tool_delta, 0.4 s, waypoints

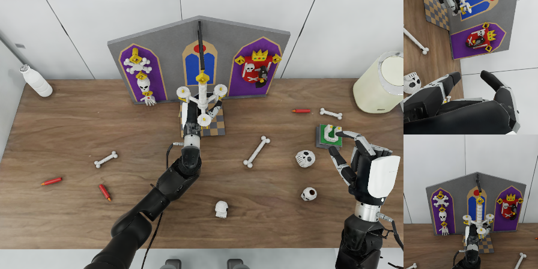R 321 601 249, -42 37 83, 11 -89 45, 32, tips -9 128 179, -6 181 173, -12 129 110, -34 125 105, -51 127 109. L 50 732 447, 89 -23 40, -44 -12 89, 8, tips 50 142 167, 46 171 161, 41 131 105, 62 128 97, 78 128 96. Camera 849, 0 91 41, 100 0 0

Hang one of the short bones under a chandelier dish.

R500500500500500500506t500500500i500499500m500500500 L514496495499503501492t500500500
